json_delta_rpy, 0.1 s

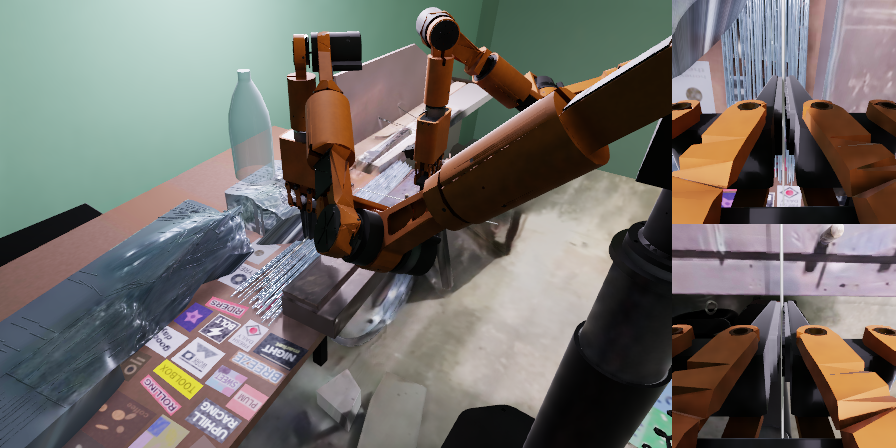R 411 -3 94, -1 -5 -100, 11 -99 4, 2. L 544 210 84, 1 -4 -100, -99 -13 -1, 2. Camera 96 718 550, 50 -66 -56, -80 -61 0

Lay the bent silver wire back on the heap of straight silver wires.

{"right": {"position": {"x": 4.3, "y": 0.4, "z": -2.9}, "rotation": {"roll": -1.3, "pitch": -0.5, "yaw": -0.1}, "grip": 0.00}, "left": {"position": {"x": 5.1, "y": -0.3, "z": -7.1}, "rotation": {"roll": -1.5, "pitch": -0.5, "yaw": -0.1}, "grip": 0.00}}
